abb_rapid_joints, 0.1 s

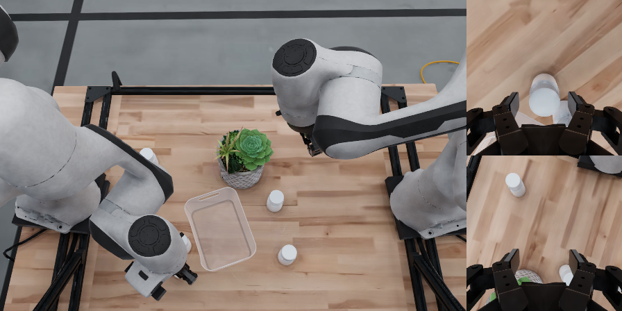R joints -26 -23 8 -152 -4 117 106, 95 -139 241, 7 -23 -97, -95 -31 1, 60. L joints -14 3 -10 -166 0 168 52, -178 168 77, -1 0 -100, 62 79 -1, 59. Camera -318 24 1052, 41 1 -91, 1 -100 -1
T_ROB_R: MoveAbsJ [-25.8,-22.6,8.5,-151.9,-4.3,117.4,105.9], vmax, fine, tool0;
T_ROB_R: g_MoveTo 60.1;
T_ROB_L: MoveAbsJ [-14.1,2.7,-10.5,-165.6,0.4,168.4,52.0], vmax, fine, tool0;
T_ROB_L: g_MoveTo 59.4;

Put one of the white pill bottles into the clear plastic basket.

T_ROB_R: MoveAbsJ [-33.1,-27.0,-1.6,-167.9,-8.7,135.4,95.4], vmax, fine, tool0;
T_ROB_R: g_MoveTo 60.0;
T_ROB_L: MoveAbsJ [-14.7,5.5,-8.7,-164.6,4.7,169.9,48.6], vmax, fine, tool0;
T_ROB_L: g_MoveTo 19.5;
